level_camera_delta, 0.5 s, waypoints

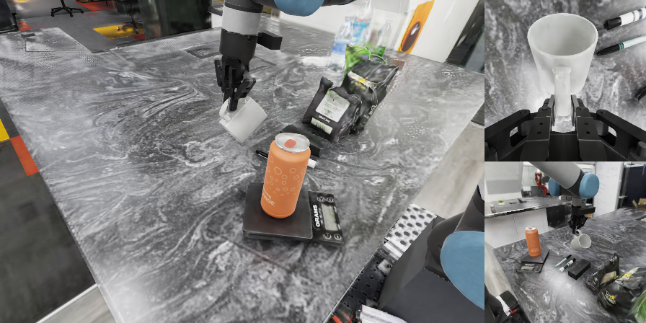R -15 299 558, -11 99 -8, 57 0 -82, 17. Camera 427, 3 65 76, 100 -5 0

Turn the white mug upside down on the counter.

R501495500481492525483
